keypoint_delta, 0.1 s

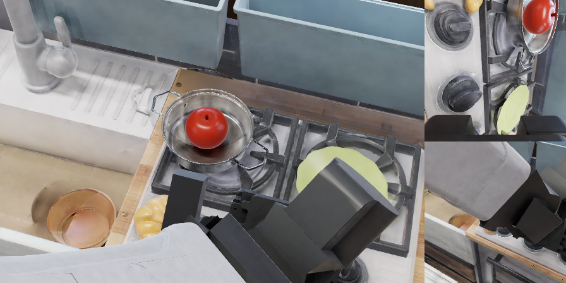R 116 547 264, 17 74 65, 21 -67 71, 15. Camera 595, 0 83 56, 100 0 0

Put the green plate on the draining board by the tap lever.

R502508510501502499503495505
